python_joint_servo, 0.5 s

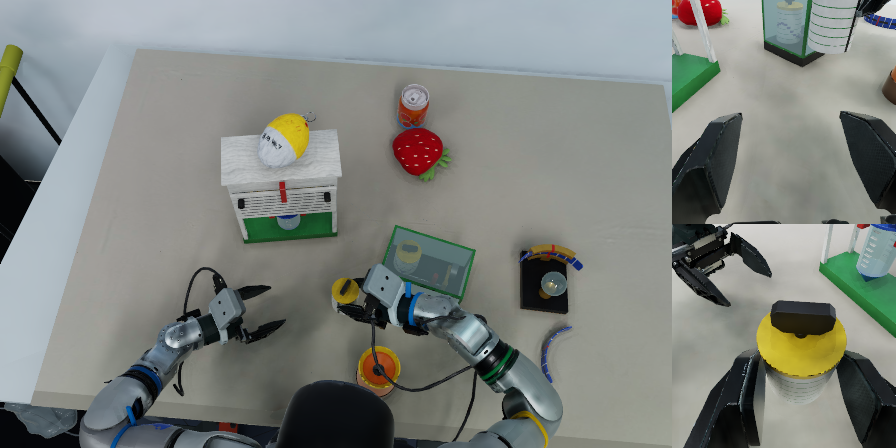R joints -54 -48 44 -15 59 38 24, 292 7 110, 28 84 -46, 94 -33 -3, 46. L joints -6 81 -36 2 -62 -29 -34, 276 140 73, 49 -84 -25, -86 -51 1, 63. Camera -34 12 1058, 44 3 -90, 7 -100 1
right.servo_j([-0.948, -0.838, 0.760, -0.261, 1.026, 0.657, 0.420])
right.gripper.move(0.046)
left.servo_j([-0.102, 1.410, -0.620, 0.029, -1.078, -0.507, -0.597])
left.gripper.move(0.063)

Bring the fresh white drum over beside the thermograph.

right.servo_j([-0.880, -0.646, 0.923, 0.036, 0.762, 0.363, 0.529])
right.gripper.move(0.039)
left.gripper.move(0.062)
